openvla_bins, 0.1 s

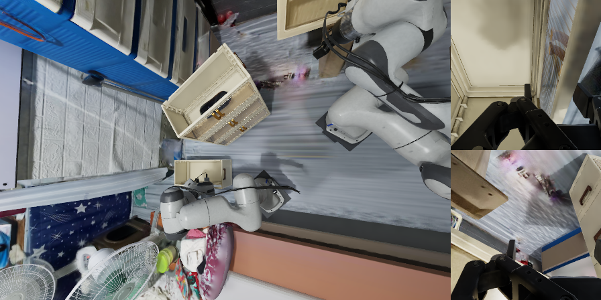R 372 -401 611, 6 -29 95, -66 71 26, 88. L -227 295 1353, -7 5 100, 1 100 -5, 50. Camera 1372, -39 -5 -92

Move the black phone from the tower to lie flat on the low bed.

128 128 128 128 128 128 255 128 128 128 128 128 128 146
